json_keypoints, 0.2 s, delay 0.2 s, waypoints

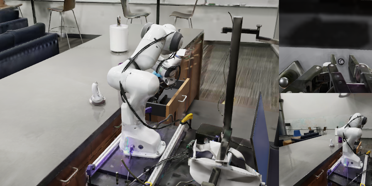R 663 120 -23, 0 38 -92, 100 1 0, 29. Camera -1197 -534 865, 85 35 -39, 39 -92 0
{"arm": {"points": [663.6, 74.3, 88.2, 638.8, 119.8, -22.7, 687.7, 120.3, -22.7]}}

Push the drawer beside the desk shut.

{"arm": {"points": [664.4, 77.5, 89.0, 639.5, 123.0, -22.0, 688.3, 123.3, -22.1]}}
